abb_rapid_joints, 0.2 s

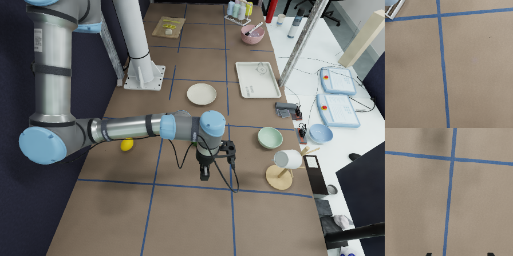R joints 88 -95 104 -101 130 -4, 437 -802 230, -6 -8 -99, 8 -99 8, 65. L joints -86 -82 -106 -81 -135 2, 413 778 219, -9 1 -100, -8 -100 -1, 88. Camera 418 -1120 1000, -4 56 -82, 100 7 0
T_ROB_R: MoveAbsJ [88.4,-95.0,104.2,-100.8,130.0,-4.3], vmax, fine, tool0;
T_ROB_R: g_MoveTo 65.2;
T_ROB_L: MoveAbsJ [-85.6,-81.9,-105.6,-81.0,-135.3,2.3], vmax, fine, tool0;
T_ROB_L: g_MoveTo 87.8;

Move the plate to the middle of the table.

T_ROB_R: MoveAbsJ [88.4,-95.0,104.2,-100.8,130.0,-4.2], vmax, fine, tool0;
T_ROB_R: g_MoveTo 35.7;
